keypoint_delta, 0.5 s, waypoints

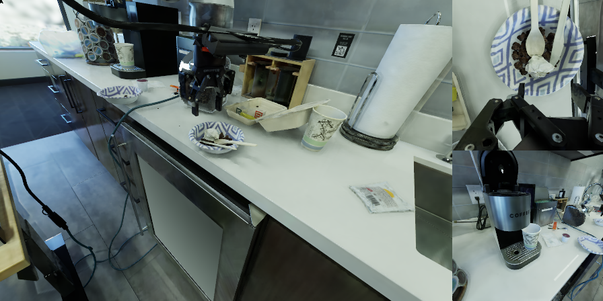R -31 189 456, 0 100 1, -79 0 -61, 68. Camera 282, 5 56 82, 100 -10 0

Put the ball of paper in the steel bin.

R512509495493500492507500508
